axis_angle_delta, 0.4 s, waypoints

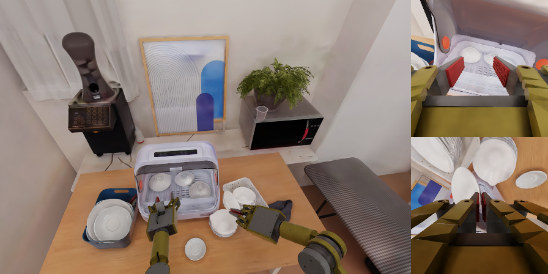R 441 -112 177, 57 55 -61, -81 50 -30, 4. L 504 165 176, 89 15 -44, 24 -96 16, 54. Base. Camera 58 0 896, 76 0 -65, 0 -100 0

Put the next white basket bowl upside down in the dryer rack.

right position: -3.7 5.0 0.3; rotation: 0.92 0.13 -0.36 24.4; gripper: 0.0
left position: -4.7 -3.0 0.7; rotation: -0.99 0.14 -0.01 20.6; gripper: 5.4
base: 0.0 0.0 0.0
